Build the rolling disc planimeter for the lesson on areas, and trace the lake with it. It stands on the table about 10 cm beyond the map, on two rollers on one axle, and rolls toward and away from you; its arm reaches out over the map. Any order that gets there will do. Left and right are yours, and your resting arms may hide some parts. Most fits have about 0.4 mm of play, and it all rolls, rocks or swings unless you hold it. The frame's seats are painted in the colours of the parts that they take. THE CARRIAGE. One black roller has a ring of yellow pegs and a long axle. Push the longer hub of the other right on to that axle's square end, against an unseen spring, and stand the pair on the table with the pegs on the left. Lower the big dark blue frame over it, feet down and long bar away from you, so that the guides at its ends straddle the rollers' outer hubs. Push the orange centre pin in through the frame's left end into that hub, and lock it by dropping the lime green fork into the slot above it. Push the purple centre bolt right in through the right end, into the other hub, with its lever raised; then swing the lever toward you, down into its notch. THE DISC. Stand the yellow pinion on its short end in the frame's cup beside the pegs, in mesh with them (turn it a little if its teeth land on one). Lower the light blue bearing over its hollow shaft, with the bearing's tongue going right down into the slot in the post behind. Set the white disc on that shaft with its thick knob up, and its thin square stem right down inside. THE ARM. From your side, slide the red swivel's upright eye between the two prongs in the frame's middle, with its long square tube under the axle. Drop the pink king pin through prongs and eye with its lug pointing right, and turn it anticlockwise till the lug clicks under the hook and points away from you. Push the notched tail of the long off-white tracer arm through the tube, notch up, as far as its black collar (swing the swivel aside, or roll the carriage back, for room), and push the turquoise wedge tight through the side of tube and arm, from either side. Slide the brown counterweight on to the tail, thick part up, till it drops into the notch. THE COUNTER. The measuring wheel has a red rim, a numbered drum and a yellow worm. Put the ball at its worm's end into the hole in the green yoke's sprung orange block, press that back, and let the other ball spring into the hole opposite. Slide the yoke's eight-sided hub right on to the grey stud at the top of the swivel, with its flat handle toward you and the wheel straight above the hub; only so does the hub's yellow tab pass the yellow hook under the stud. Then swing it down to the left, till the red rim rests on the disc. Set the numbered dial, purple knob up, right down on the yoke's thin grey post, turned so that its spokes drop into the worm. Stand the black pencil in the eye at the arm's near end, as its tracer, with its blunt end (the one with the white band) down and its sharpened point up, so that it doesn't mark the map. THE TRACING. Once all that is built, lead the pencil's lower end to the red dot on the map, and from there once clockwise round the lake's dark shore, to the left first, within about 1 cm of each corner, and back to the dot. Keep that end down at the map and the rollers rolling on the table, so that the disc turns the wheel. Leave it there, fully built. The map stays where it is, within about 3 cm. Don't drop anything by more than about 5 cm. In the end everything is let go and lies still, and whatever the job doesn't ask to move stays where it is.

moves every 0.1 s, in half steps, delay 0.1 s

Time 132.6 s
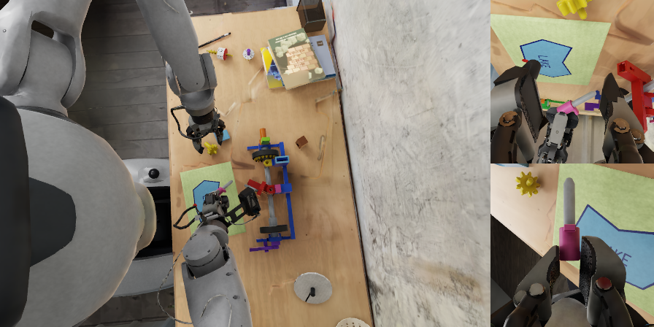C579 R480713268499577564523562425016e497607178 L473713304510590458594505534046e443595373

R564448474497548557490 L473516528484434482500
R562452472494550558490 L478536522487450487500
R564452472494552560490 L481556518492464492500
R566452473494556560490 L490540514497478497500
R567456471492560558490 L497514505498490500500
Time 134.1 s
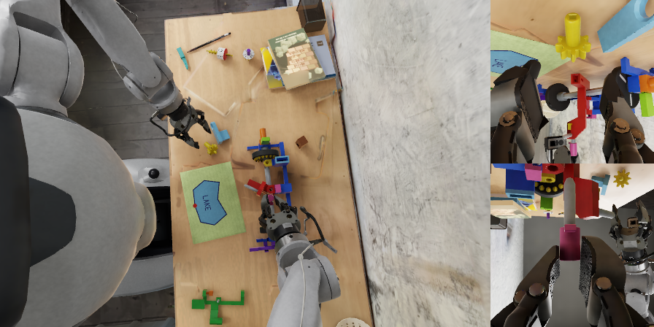C579 R516694265481571568404500473016e494604166 L468722311541582461569500572046e403616380

R509518541e511532529
R500506516e503522505
hold
hold
hold
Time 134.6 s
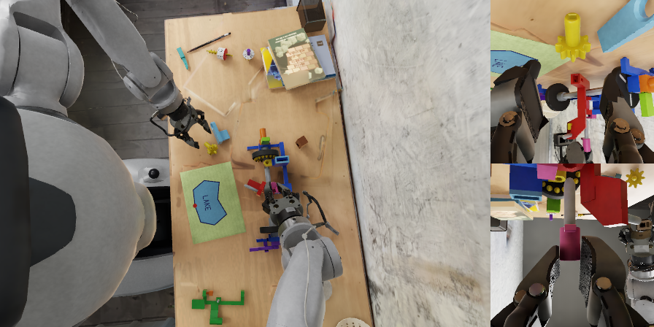C579 R517697272480571567404500472016e497609173 L468722311541582461569500572046e403617380

hold
L500526500
L502550499498502500500
L503556495
L507550496
L503540495
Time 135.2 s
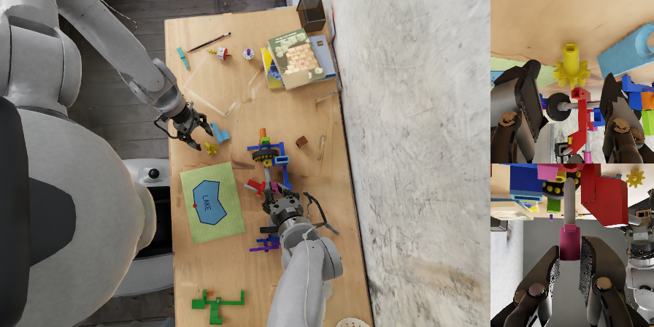C579 R517697272480571567404500472016e497609173 L468729311541582460570500572046e395627376

L501532494
L499520496e487526485
L497512495e488518489
L499504498500500502460
L498502500500502502460
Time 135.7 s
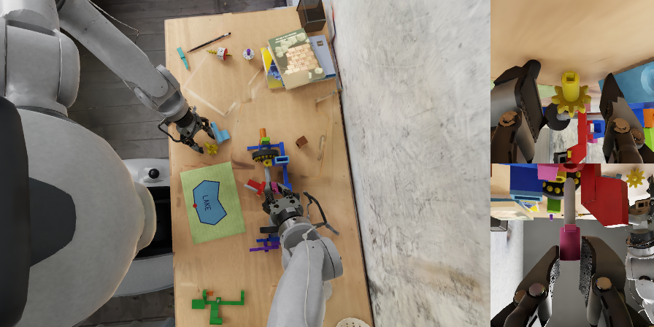C579 R517697272480571567404500472016e497609173 L469736310541582460570500572040e392635372

L500500498500500500467
L498500500500500500486
L499500498500500500488
L499500498500500500488
L499500498500500500488
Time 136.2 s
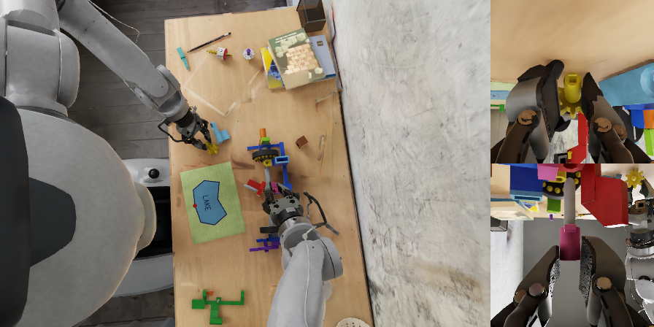C579 R517697272480571567404500472016e497609173 L469736310541582460570500572013e392635373

L499478498
L498454500
L502442500503506497490
L500444500506512493490
L502450499512526482490e526444521
L505456497520538476490e534444520
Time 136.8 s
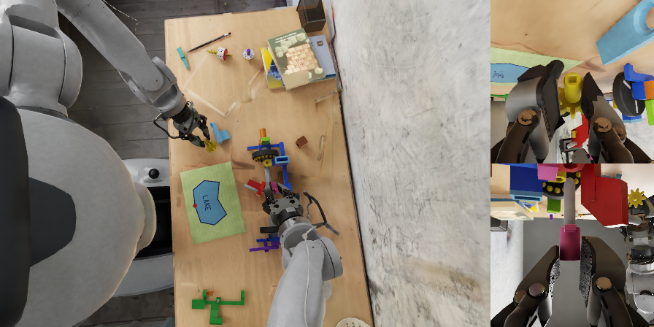C579 R517697272480571567404500472016e497609173 L470725310542582460574494567013e398623377

L505460497528548468490
L507458497532556460490
L503462495534562461490
L496468491537568464490
L508468494537562457490
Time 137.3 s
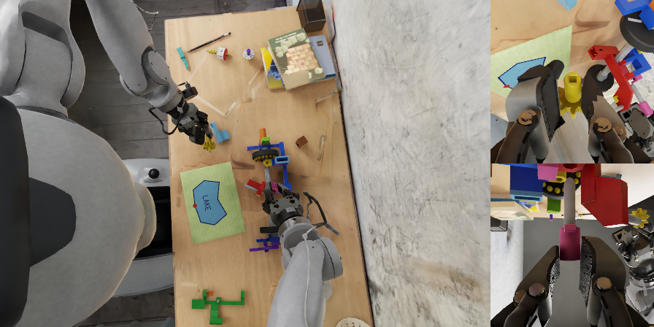C579 R517697272480571567404500472016e497609173 L473714310550577460586454520013e422604381

L518468494536560453490
L525472490537560449490e559478483
L530474487536560445490e553488484
L532478485531554448490
L534484487528548451490
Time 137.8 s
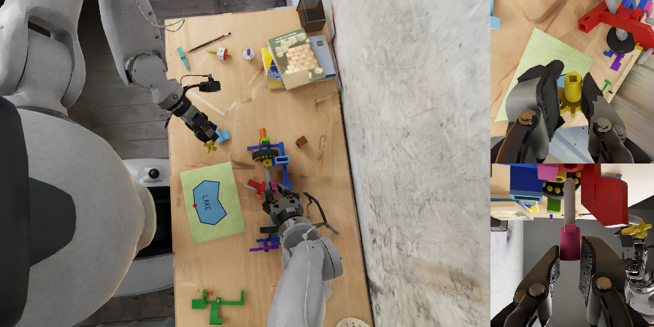C579 R517697272480571567404500472016e497609173 L479706307560565453550424459013e437597377

L539486485529546449490
L541486483527546447490
L546488480525546446490
L550492481526546444490
L553492478526548441490
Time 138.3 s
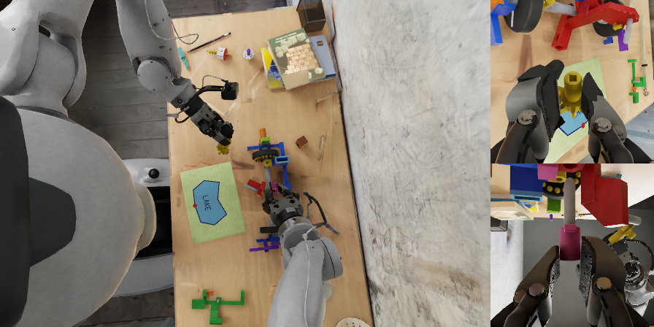C579 R517697272480571567404500472016e497609173 L488702303565549442494427432013e442600376

L553494476526548441490e536528486
L555494476525548440490e537526484
L557492478525548438490
L534498486515528464490
L512500495504508491490
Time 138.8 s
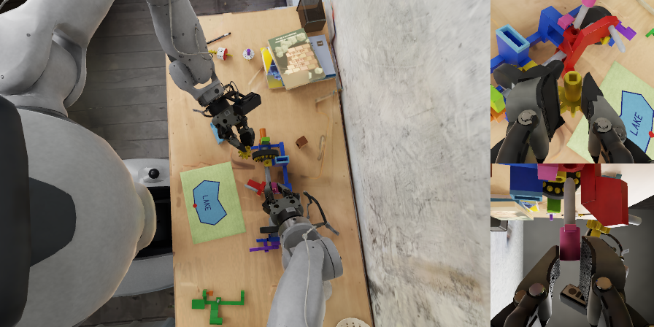C579 R517697272480571567404500472016e497609173 L503700297556530423430467437013e453606371

hold
hold
hold
L521500491509518478490
L541498483519536455490
L550506481516532459490
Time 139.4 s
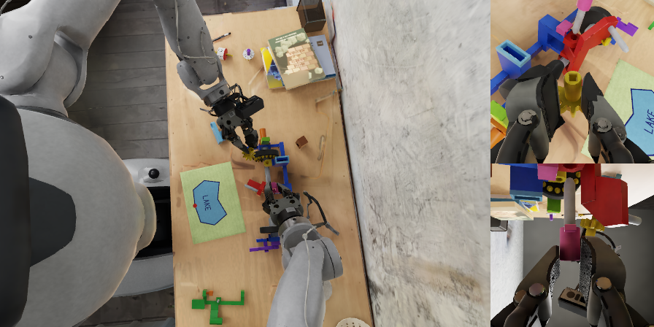C579 R517697272480571567404500472016e497609173 L504700296553529420424475441013e456607369

L543516482511522472490
L535528484507512487490
L532532485e516536483
L518522492e503526495
L505508497
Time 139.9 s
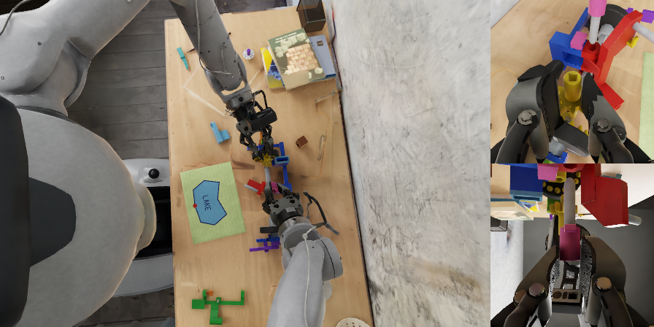C579 R517697272480571567404500472016e497609173 L515704291544526414411498454013e464613362

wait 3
R500504498
R500510498498500501490
R500512498
R500512500497500503490e500522498
R498512500e499524494
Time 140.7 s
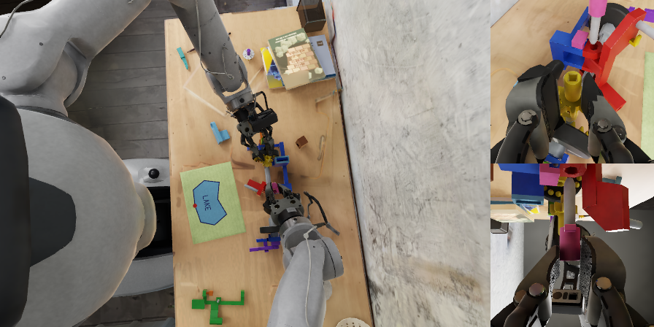C579 R518698272480572567404499473016e497610173 L515705291544526414411498454013e464614362

R500508502
R500508500
R500508500
R500510502
R498516501e499526496
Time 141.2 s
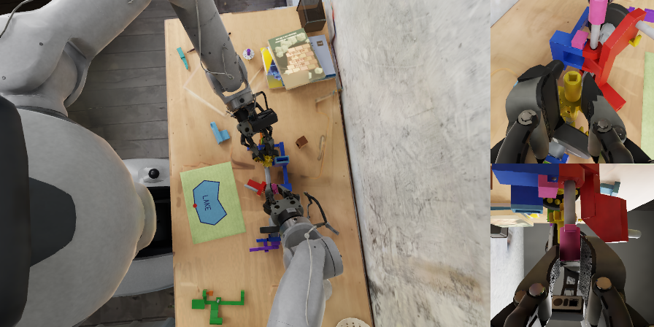C579 R518701272479572566404498473016e497614172 L515705291544526414411498454013e464614362

R498516501e497528493
R498514501
R500512500
R500512500
R498514500
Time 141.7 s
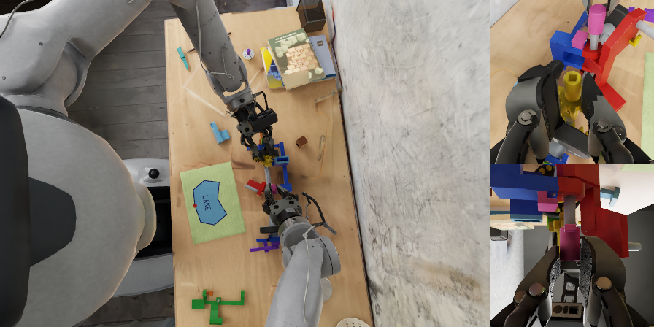C579 R518704272479572566404498473016e496618172 L515705291544526414411498454013e464614362

R498516500
R499518498498498500490
R499520496
R497522495e497522497
R497522495498500500490e497524495
